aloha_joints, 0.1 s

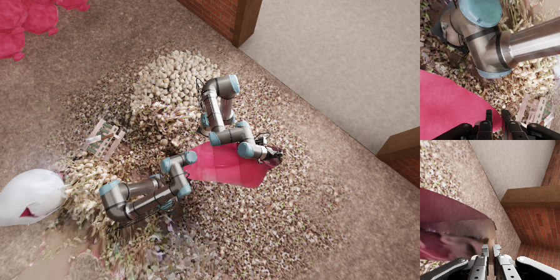R joints -142 -98 76 -79 -41 14, -532 -218 720, -67 -37 -64, -56 -32 77, 9. L joints -37 -114 100 -45 -78 -69, 54 107 514, 47 27 -84, 74 40 54, 16. Camera -276 161 1927, 12 -23 -97, -89 -46 0
[-0.649, -1.993, 1.742, -0.789, -1.354, -1.212, 0.18, -2.474, -1.713, 1.330, -1.380, -0.716, 0.249, 0.10]

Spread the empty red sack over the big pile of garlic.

[-0.591, -2.018, 1.755, -0.795, -1.318, -1.138, 0.00, -2.521, -1.737, 1.367, -1.371, -0.701, 0.221, 0.00]
